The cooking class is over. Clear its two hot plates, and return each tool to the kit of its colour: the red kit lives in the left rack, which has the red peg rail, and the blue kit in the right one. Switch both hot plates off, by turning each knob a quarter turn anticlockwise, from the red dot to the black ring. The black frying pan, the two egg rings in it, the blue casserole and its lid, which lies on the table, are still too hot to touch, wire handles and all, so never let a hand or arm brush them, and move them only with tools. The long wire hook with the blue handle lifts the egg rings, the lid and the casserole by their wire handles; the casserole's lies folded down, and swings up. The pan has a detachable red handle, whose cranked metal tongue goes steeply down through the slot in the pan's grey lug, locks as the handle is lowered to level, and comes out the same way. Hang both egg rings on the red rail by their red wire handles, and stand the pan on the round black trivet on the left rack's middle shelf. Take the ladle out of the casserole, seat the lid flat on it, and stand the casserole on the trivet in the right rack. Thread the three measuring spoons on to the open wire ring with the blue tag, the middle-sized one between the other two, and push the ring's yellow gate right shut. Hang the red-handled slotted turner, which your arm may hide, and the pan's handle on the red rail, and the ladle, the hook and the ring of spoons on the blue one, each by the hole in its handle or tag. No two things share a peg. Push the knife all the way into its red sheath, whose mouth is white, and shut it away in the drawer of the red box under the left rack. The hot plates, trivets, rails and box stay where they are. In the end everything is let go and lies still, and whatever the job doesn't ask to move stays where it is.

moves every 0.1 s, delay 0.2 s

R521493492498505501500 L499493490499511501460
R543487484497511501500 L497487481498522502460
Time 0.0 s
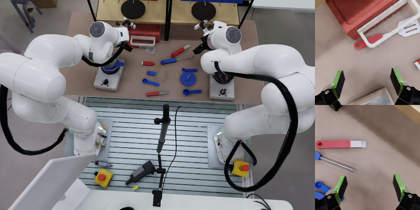C569 R565758445481584551581484557087e609646318 L456763450519588544581511442088e402647332

R555481477496513501500 L495482474496525501460
R550483476496512501500 L495482475496525502467
R548485480496512501500 L498484477496525502476
R551484481496513501500 L498484478497525502485
R550484479496513501500 L496484478497525502495
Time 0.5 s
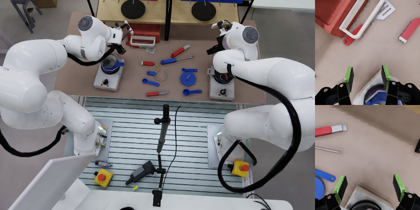C569 R590751435489586549592490538087e612650299 L454755439531591529547512413048e389649324

R550484479496512501500 L496484477497525502500
R550485479496512501500 L496483478496525502500
R550484479495512501500 L496483478496525502500
R550484480495512501500 L496483478497525503500
R550483481496513501500 L496483478497525503500
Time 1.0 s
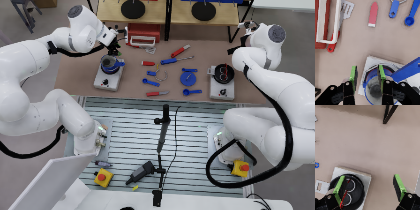C569 R616743423497590544599495516087e608658282 L452747427535593508501508400042e377653319

R550484480496513501500 L495483477497524502500
R550484479496512501500 L495483478497524502500
R550484480495512501500 L495484478497525503500
R550484480495512501500 L495484478497525503500
R549484481495512501500 L497490489498514502500
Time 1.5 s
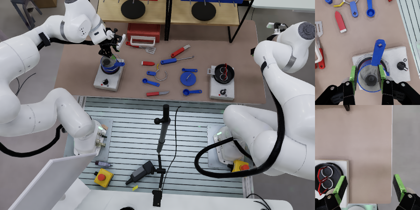C569 R642734412504593537600498492087e601661277 L449739414529595488456502410042e371656319

R550484481496512502500 L498496497499503500500
R550485481496512502500
R551485481495513501500
R550484481495513501500
R550484482495512501500
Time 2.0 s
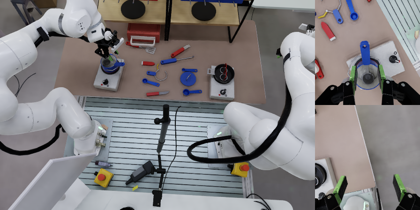C569 R668726400509595529595500469087e598658282 L448736412526595482445500416042e369656321

R529490489497506501500
R507497498
R495501502
hold
hold
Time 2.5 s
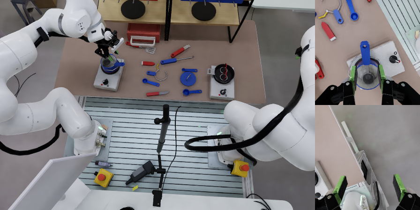C569 R680722396510597523591500459087e598655288 L448736412526595483445500416042e369656321

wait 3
L503514500500499500500
L505524499499498501500
L505525499
L505517500
L503513500
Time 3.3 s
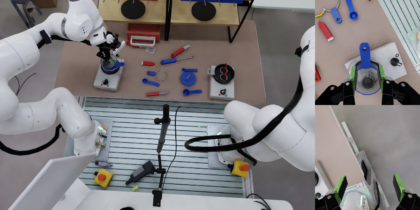C569 R680722395510597524591500459087e598655288 L450744411526595482446499416042e370655322

L503515499499499500500
L503512500
L502508501
L501506500
L501507499
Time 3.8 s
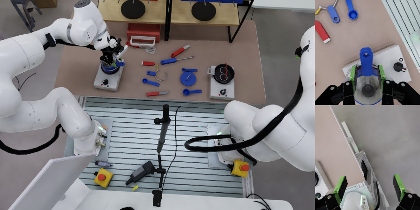C569 R680722395510597524591500459087e598655288 L451749410526595482447498415042e372654324

L502507499
L503508500
L502506500
L501503501
hold
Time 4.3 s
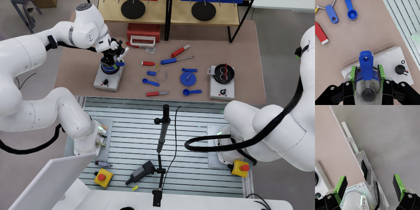C569 R680722395510597524591500459087e598655288 L452753410526595482447498415042e373654325

hold
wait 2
L500500500500499500460
L500500500500500500460
L500500500500500500460
L500500500500500500470
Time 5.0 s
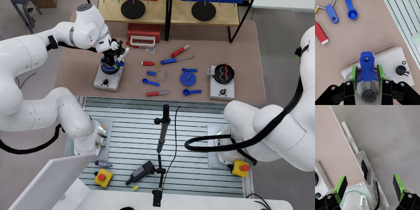C569 R680722395510597524591500459087e598655288 L452753410526595482447498415030e373654325

L500500500500500500478
L500500500500500500478
L500500500500500500478
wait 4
L500482500
L500465500
L501452500500499501490
L502454500
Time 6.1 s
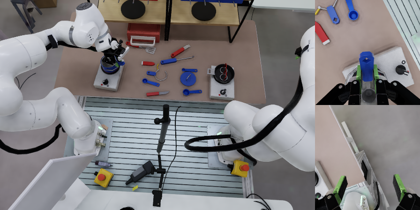C569 R680722395510597524591500459087e598655288 L452749410526595482447499415022e373654325

L519464505500493502490
L534468509500487502490
L549481513500484503490
L553488516500483503490
L553492517501482503490
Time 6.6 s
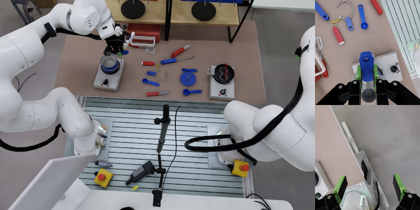C569 R680722395510597524591500459087e598655288 L465728413526596487463497407022e378652325

L553489516501482503490
L553488516501482503490
L553489517500482504490
L553490517501481503490
L553488517502481502490
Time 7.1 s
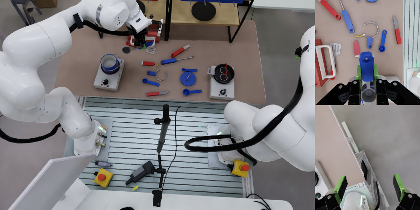C569 R680722395510597524591500459087e598655288 L493724420523597497496497400022e396648335

L552487516503481500490
L551487517504480499490
L551488517507480496490
L550488516509480494490
L545488514510481492490
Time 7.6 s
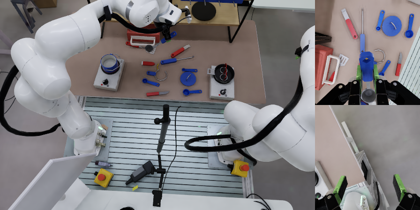C569 R680722395510597524591500459087e598655288 L522718428524596511532502405022e414648343

L541488514510482491490
L536489513510484491490
L533491511510485491490
L531491510510485491490
L530491510511486491490
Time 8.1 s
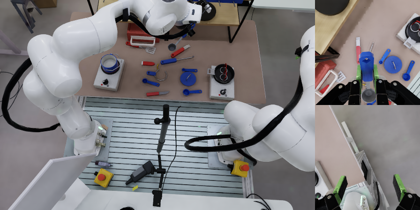C569 R680722395510597524591500459087e598655288 L543713433533588535562508422022e422650346

L530490510511486491490
L530490510511486490490
L530490510511486491490
L529489510511486491490
L532488512511486490490
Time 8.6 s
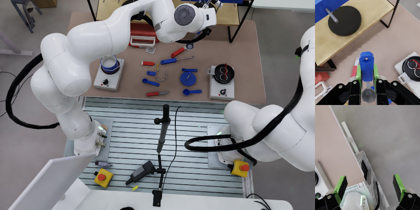C569 R680722395510597524591500459087e598655288 L559709437536573558581507441022e431653349

L535488513512486490490
L544491516510488493490
L552492518508490494490
L556493521504495497490
L555494521
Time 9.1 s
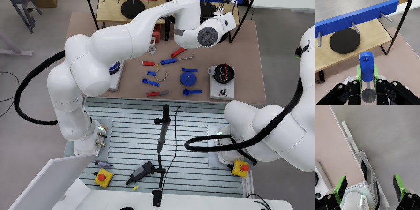C569 R680722395510597524591500459087e598655288 L580706443531558575592500462022e447662353

L532495512
L510495504
L496494499
L497494499
hold
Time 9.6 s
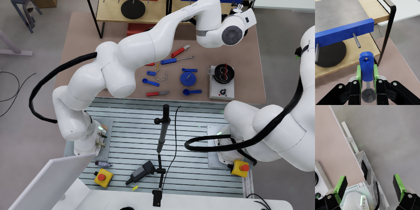C569 R680722395510597524591500459087e598655288 L594705448530556577593500463022e463676358

hold
L500496500
L500498500
hold
hold
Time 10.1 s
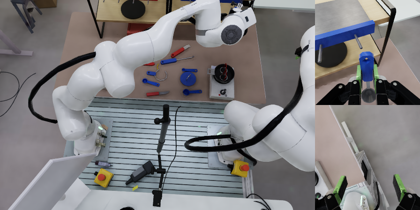C569 R680722395510597524591500459087e598655288 L594705448531556577593500463022e463676358

hold
L499500505
L499501510500498501490
L500502513
L502503510
L502502509
L500501510
L502503511502501498490
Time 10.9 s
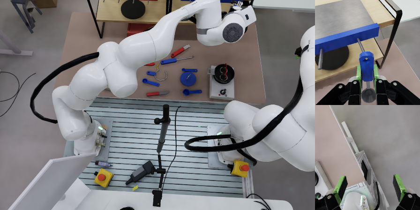C569 R680722395510597524591500459087e598655288 L594706452528556578594502465022e464679360

L502504511504501498490
L501503510504500498490
L500501504
L501500504502500499490
L501501506503500499490
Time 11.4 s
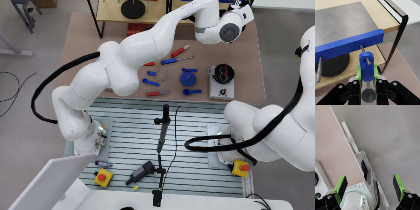C569 R680722395510597524591500459087e598655288 L595707457530552580593501464022e465680362

L501502508504500499490
L501503507504500499490
L500501505
L500500502
hold
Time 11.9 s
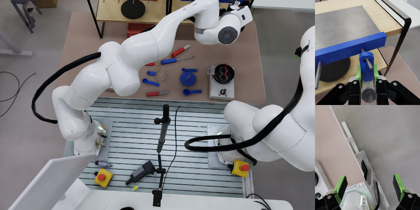C569 R680722395510597524591500459087e598655288 L595708460531548582593502464022e466681362

hold
hold
L500500500500500500514
L500500500500500500514
L500500500500500500514
L500500500500500500507
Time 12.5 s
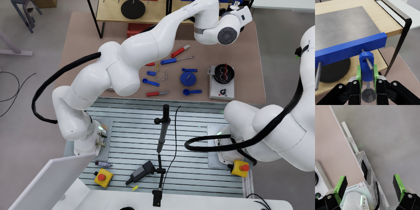C569 R680722395510597524591500459087e598655288 L595708460531547582593502464029e466681362

hold
hold
hold
hold
hold
